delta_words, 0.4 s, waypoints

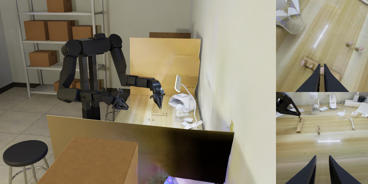R -78 707 1619, 89 42 -17, -20 1 -98, 23. L 160 728 1685, 21 80 -57, -94 1 -33, 6. Camera 797, 0 34 94, 100 0 0

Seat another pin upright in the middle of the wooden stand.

R right 0 tipaway 0 open 1 L right 9 up 5 away 3 tipnear 1 ccw 1 close 6
